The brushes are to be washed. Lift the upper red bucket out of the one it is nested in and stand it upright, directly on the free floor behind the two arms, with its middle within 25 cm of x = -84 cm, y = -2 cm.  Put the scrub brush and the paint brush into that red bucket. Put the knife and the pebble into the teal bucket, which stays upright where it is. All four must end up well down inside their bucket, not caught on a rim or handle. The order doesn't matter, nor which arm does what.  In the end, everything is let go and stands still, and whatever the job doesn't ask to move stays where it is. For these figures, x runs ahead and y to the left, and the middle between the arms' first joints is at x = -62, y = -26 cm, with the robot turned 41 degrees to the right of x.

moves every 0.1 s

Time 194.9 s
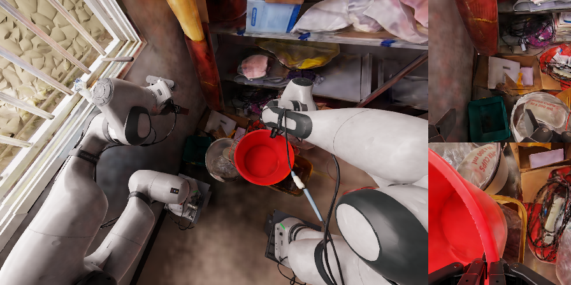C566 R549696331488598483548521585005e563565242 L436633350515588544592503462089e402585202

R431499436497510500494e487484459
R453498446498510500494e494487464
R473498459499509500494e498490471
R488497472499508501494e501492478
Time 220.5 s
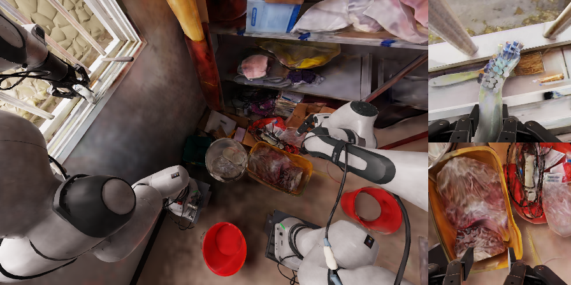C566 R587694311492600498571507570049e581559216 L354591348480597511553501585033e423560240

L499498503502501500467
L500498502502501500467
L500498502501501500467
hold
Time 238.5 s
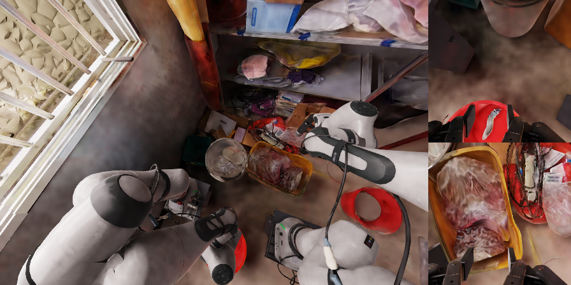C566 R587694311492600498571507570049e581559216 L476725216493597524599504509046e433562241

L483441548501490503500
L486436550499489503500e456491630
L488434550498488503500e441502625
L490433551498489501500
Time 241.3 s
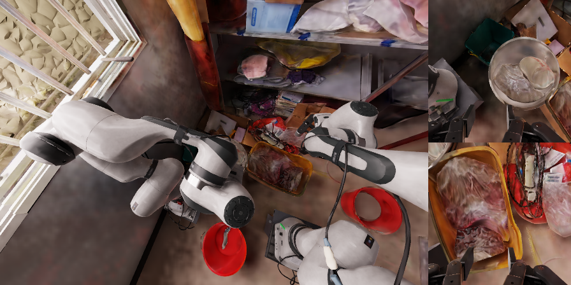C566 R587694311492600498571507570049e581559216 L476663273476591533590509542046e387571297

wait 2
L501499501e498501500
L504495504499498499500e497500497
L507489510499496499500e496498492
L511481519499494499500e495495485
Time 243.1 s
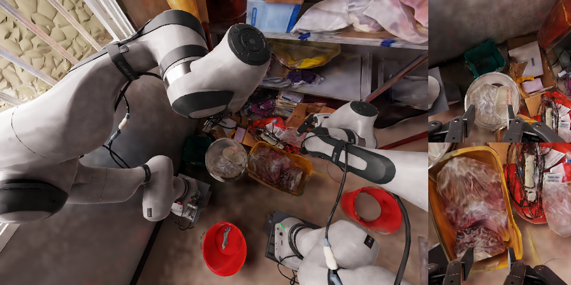C566 R587694311492600498571507570049e581559216 L481616325474594523563499577046e390562266

L479432572495486502500e563483479
L474435572494486501500e565486490
L469437571494487501500e566488501
L464441570493488500500e565491512
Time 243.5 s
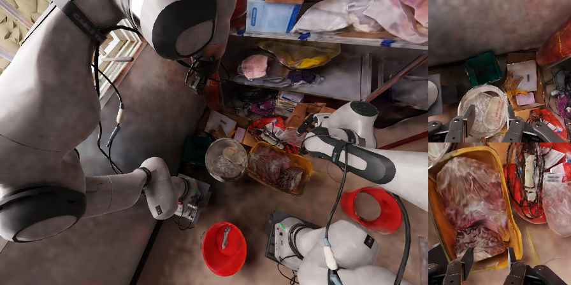C566 R587694311492600498571507570049e581559216 L470597347472594518551498586046e403558260

L459445568493489499500e561494522
L454449566493490498500e556497532
L449453563493491497500e549500540
L444457559493493496500e541502547
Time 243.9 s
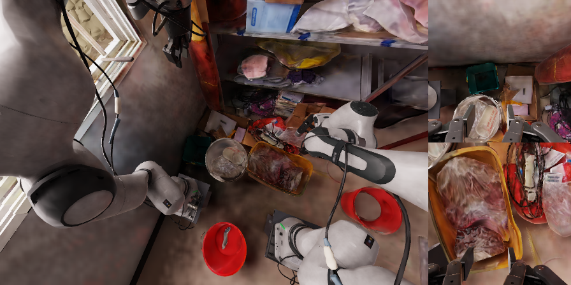C566 R587694311492600498571507570049e581559216 L453581365472595513539499592046e415557263

L440461555494494495500e533505552
L437465550494494495500e525507555
L434469545495495494500e517509557
L433473540496496494500e510511557
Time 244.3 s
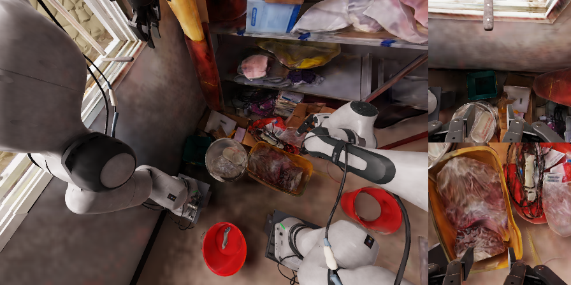C566 R587694311492600498571507570049e581559216 L431570378475596509531499595046e419558273

L433477535497497494500e503512556
L434480529497497494500e498513554
L437483523498498494500e493514551
L441486519498499494500e488515548
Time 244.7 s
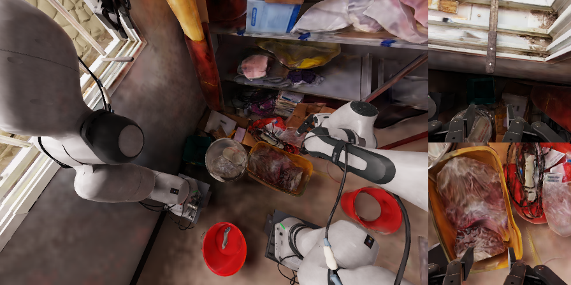C566 R587694311492600498571507570049e581559216 L412564384478597508525498597046e419559282

L446489516499500494500e485514544
L452492513499501494500e483514540
L460495510499501494500e483513535
L470498508499502494500e485512530
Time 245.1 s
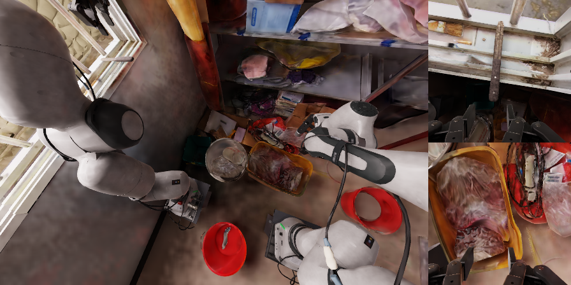C566 R587694311492600498571507570049e581559216 L395560386479598508522497598046e416562289

L481500508499503495500e489510525
L490502507499503495500e492509520
L496503506499503496500
L499504506498504496500
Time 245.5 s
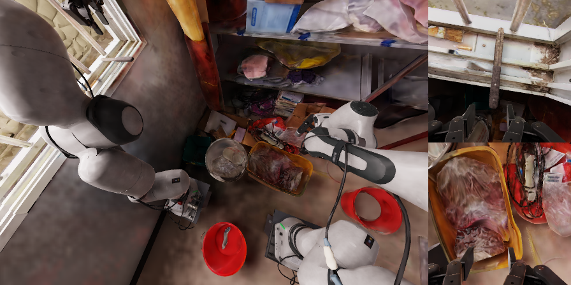C566 R587694311492600498571507570049e581559216 L392559387481598508521496598046e414563292

L498504505498504496500
L498505505498503496500
L498505505498503496500
L498504505499503497500
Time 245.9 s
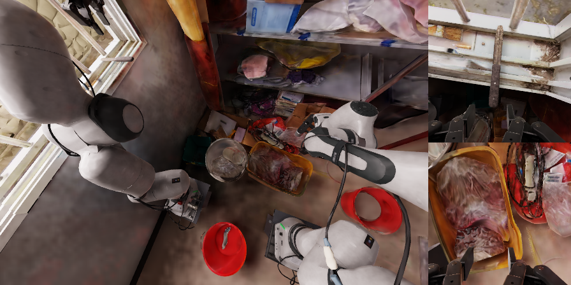C566 R587694311492600498571507570049e581559216 L392560387483598507523497597046e414563294

L497502504
L498500502
hold
L501498498
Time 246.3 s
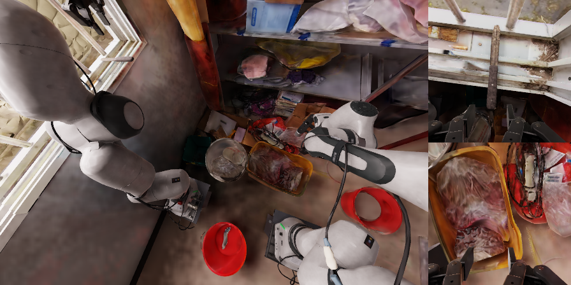C566 R587694311492600498571507570049e581559216 L391561389484598507524497597046e413564296

L501499498
L501500498
L501501498
L501501498
L501501498
L501501498
L501501498
L501501498
hold
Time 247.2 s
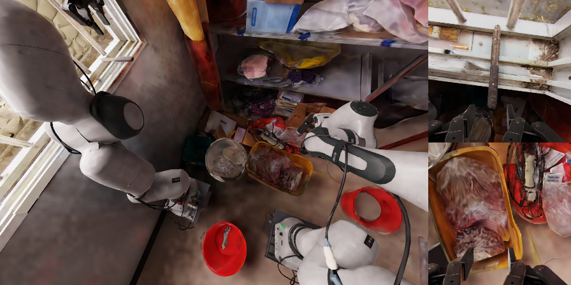C566 R587694311492600498571507570049e581559216 L391560388484599507524497597046e413564295

hold
hold
L500500502
L500500503
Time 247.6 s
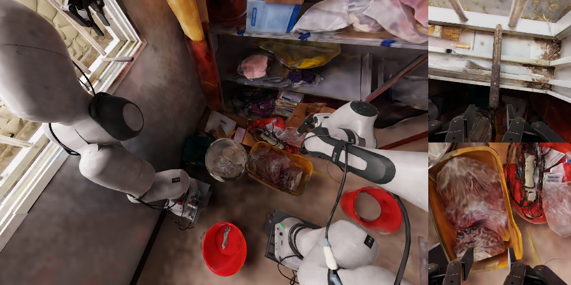C566 R587694311492600498571507570049e581559216 L391561387484599507524497597046e413564294

L499500503
L500500503
hold
hold
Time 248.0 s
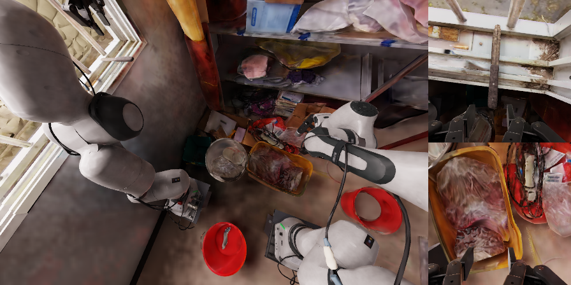C566 R587694311492600498571507570049e581559216 L391561388484598507525497597046e413564294

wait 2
L494513502500501500500
L488527503
L485534501499503500500
L482541496498504500500
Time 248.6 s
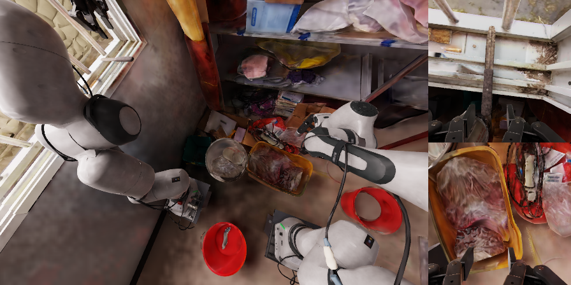C566 R587694311492600498571507570049e581559216 L389565391484598509525495597046e413562291

L481545493498505500500
L480547492499505500500
L485536491499505500500
L488538491499504500500
